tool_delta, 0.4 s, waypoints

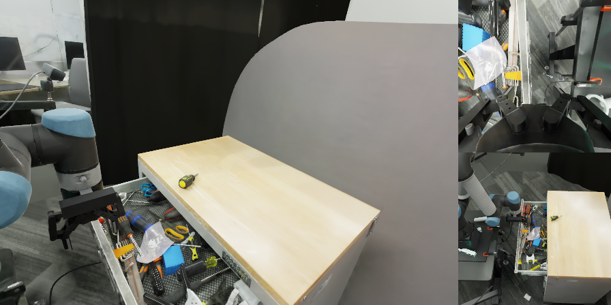R -285 431 406, 0 100 0, -76 0 -65, 85. Camera 390, 4 41 91, 100 -9 0

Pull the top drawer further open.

R499503502500500499500
